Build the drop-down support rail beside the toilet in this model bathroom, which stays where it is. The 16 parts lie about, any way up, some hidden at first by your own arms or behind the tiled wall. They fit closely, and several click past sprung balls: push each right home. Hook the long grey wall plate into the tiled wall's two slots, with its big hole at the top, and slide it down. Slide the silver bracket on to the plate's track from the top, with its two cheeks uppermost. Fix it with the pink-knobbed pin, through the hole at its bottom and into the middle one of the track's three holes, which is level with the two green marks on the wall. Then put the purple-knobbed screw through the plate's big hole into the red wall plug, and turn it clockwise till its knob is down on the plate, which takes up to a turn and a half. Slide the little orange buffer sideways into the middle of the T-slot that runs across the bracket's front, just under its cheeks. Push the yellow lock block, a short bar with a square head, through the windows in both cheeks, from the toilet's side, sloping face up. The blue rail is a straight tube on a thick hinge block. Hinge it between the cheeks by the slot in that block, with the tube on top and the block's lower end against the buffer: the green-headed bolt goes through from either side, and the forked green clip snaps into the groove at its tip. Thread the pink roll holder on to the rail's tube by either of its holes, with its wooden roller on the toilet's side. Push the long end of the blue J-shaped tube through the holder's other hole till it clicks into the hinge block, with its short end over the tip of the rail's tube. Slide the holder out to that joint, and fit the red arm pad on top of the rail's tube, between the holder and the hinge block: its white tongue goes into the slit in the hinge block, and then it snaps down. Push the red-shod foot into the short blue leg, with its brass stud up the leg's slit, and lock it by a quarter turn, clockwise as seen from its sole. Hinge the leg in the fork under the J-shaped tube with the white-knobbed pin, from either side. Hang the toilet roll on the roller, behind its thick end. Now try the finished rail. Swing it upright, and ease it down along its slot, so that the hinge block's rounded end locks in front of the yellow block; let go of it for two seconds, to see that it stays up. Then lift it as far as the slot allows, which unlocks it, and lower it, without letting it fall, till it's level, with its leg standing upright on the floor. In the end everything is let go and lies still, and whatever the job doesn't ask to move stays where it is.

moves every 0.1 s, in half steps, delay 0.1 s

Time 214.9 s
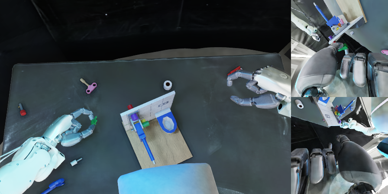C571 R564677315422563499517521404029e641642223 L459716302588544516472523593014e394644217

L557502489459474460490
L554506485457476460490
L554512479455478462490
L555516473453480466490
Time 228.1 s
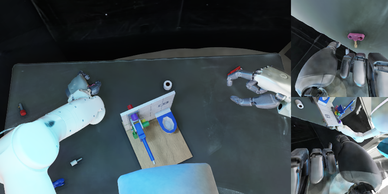C571 R564677315422563499517521404029e641642222 L449745353527586543411505546033e435646268

L516512481497520494500
L506516482498520496500
L493516487502518498500
L479518492504514502500
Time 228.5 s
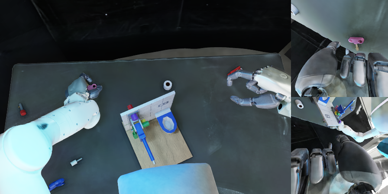C571 R564677315422563499517521404029e641642222 L450747350535586538419508558033e431646266

L466520497503512506500
L478520502501508506500
L492522505
L500514502
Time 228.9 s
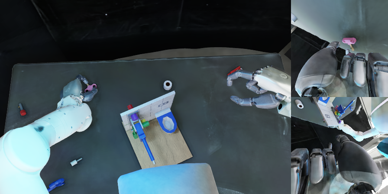C571 R564677315422563499517521404029e641642222 L445751350535586537423504563033e430649265

L502504498
hold
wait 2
L507516509502502500500
L513532515
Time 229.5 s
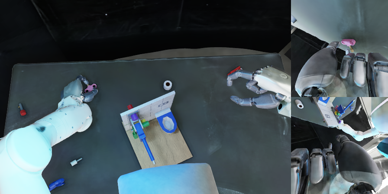C571 R564677315422563499517521404029e641642222 L445752350535586537423503564034e431651266

L513528509
L510514505
L506510505
L506512503
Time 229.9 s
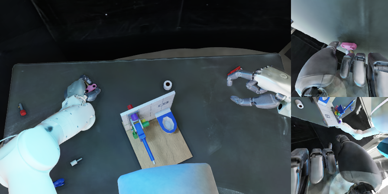C571 R564677315422563499517521404029e641642222 L447757352535586538423503564034e433656266

L504510502
L504506502
hold
hold
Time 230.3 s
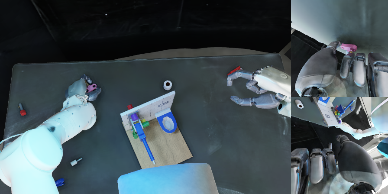C571 R564677315422563499517521404029e641642222 L448758353535586538423503564034e434658267

hold
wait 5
L500502498500500500465
L502502498500500500465
L500500500500500500487
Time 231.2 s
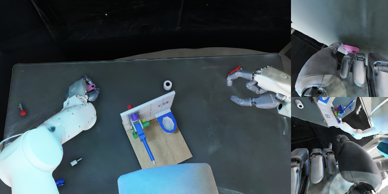C571 R564677315422563499517521404029e641642222 L448758353535586538423503564015e434658267

L500500500500500500487
L500500500500500500487
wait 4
L500492500
L500484500
L498472502
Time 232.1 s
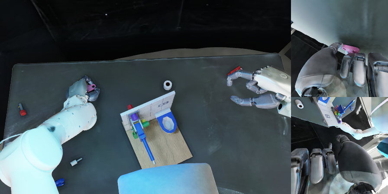C571 R564677315422563499517521404029e641642222 L448757353535586537423503564015e434657267

L498464502
L498464504
L498468502
L498482502
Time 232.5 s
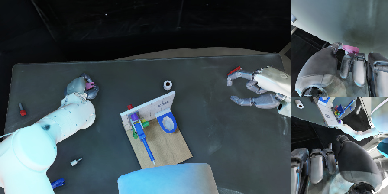C571 R564677315422563499517521404029e641642222 L448751353535586537423504564015e432652267

L498494504
hold
hold
hold
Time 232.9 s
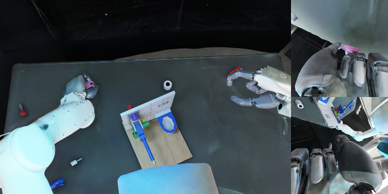C571 R564677315422563499517521404029e641642222 L448750353535586537423503564015e432649266

L496480504500498500490
L493462507498498498490
L491434507495482484490
L492412501490468471490
L508416495487464461490
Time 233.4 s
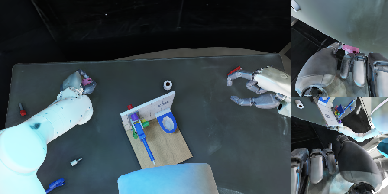C571 R564677315422563499517521404029e641642222 L447740353539584538418512556015e428643264

L523430486486462455490
L538442477484464452490
L548446474482468450490
L557450471480472448490
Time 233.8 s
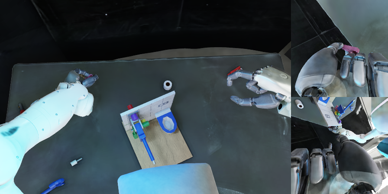C571 R564677315422563499517521404029e641642222 L453725350555573541417546530015e421635258

L565448470480472448490
L573446466478476448490e487480483
L577446465479480446490e489478485
L584440463479484446490
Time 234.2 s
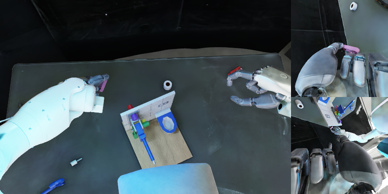C571 R564677315422563499517521404029e641642222 L468715342572554543439579505015e416633253

L584438459475486446490
L584436457475490446490
L582436457475492446490
L578432455473492443490e487500487
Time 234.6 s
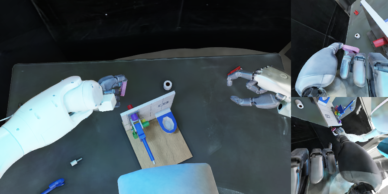C571 R564677315422563499517521404029e641642222 L487701333586528543476596484015e412633249

L576428454473494443490e489500487
L568424460475494446490
L560428459475496446490
L547430464475494444490
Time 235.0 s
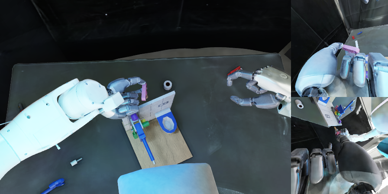C571 R564677315422563499517521404029e641642222 L503686324590499544518591464015e409635247

L539432467473494443490
L524444480473492445490
L513454487473488445490
L504478504476484452490
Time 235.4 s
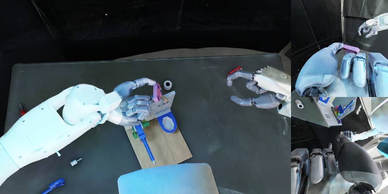C571 R564677315422563499517521404029e641642222 L510673318581472552556566450014e406641244

L498498522479482460490
L506510525488490477490
L516514523495496492490
L513506511
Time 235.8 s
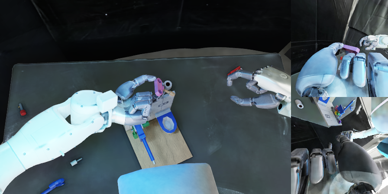C571 R564677315422563499517521404029e641642222 L511672322567461563574544449014e407646245

L504502502
hold
hold
R506484503502498500500
R512470505504498498500
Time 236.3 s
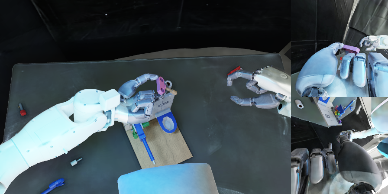C571 R565676315422563499518521404029e640642223 L513673322567461564574544449014e408647247

R495450508521492486500
R479434510536484477500
R457442510542480474500
R441458507544478474500
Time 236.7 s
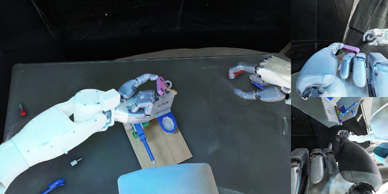C571 R562665317430571506529535411029e640639224 L512673322567461564574544449014e408647247

R430468500544474476500
R424474495544472478500
R419482489544470480500
R415488483544466480500
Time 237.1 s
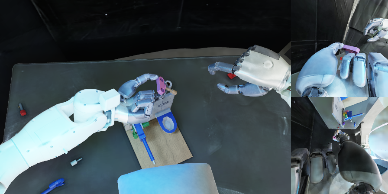C571 R547659317441578519552555435030e636631232 L512673322566461564574544449014e408647247

R410498476544464484500
R402504471541462486500e467476551
R408520476531468491500e463482555
R417534481523474494500
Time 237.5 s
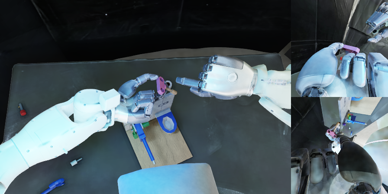C571 R528658312444577529572563470030e630625242 L512673322566461564574544449014e408647247

R447532491512484497500
R470524499504494500500
R486514501
R496504500
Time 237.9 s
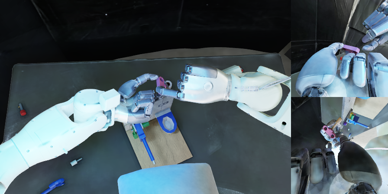C571 R518664310442576530575564483030e624623250 L512673322566461564574544449014e408647247

hold
hold
R489514507
R481528512500498498500
R483524509
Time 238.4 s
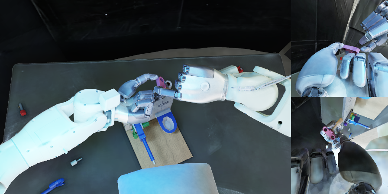C571 R516666311442576530575564483030e623623251 L512673322566461564574544449014e408647247

R490514503
R494510503
R494508503
R494506503
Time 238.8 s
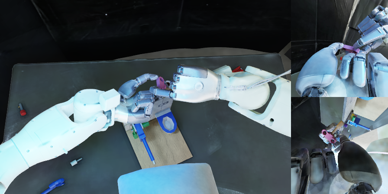C571 R514669312442576529576563484030e620623254 L512673322566461564574544449014e408647247

R496504502
R498502500500500500469
R500502500500500500469
R500500500500500500486
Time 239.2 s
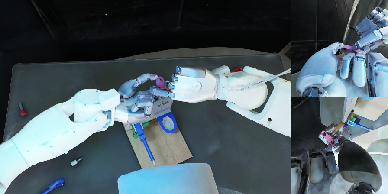C571 R513670313442576529576563484016e619623255 L512673323566461564574544449014e408647247

R500500500500500500486
R500500500500500500486
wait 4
L500500500500500500522
L500500500500500500522
L500500500500500500517
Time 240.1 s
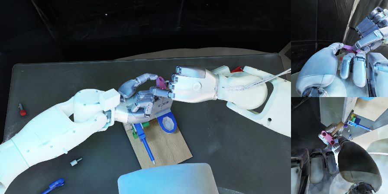C571 R513670313442576529576563484016e619623255 L512673322566461564574544449021e408647247

hold
hold
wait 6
L495504493
L487506487
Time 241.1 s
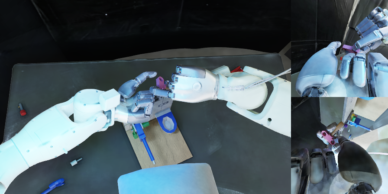C571 R513670313442576529576563484016e619623255 L512673322566461564574544449030e407647246

L478512480
L470516471
L481512482
L494502495
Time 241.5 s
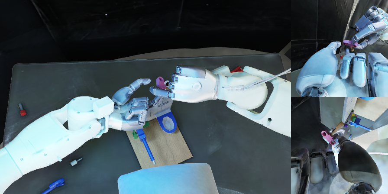C571 R513670313442576529576563484016e619623255 L508676318566461564574544449030e404647242

hold
hold
R510486505496504502490
R521474508492508501490
R535478511473518508490
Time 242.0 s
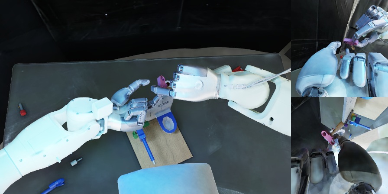C571 R515668313443577529575563480016e621623254 L507676318566461564574544449030e404647242

R545488512457528512490
R546506506449530514490
R542516502446528515490
R537526495444526517490
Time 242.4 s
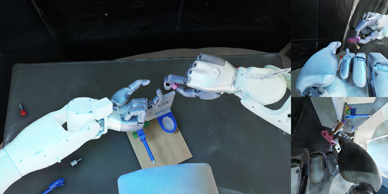C571 R523667315440579514562557447016e626625249 L507676318566461564574543449030e404647242

R533532491444524517490
R531536487442522517490
R529538485442520517490
R526540480442518517490
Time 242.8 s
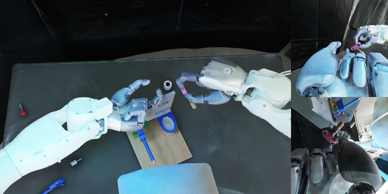C571 R530674313430571493544534417016e630631245 L507676318566461564574544449030e404647242

R522542474440518517490
R521542470440516517490
R519542468440516517490
R515540465440514517490
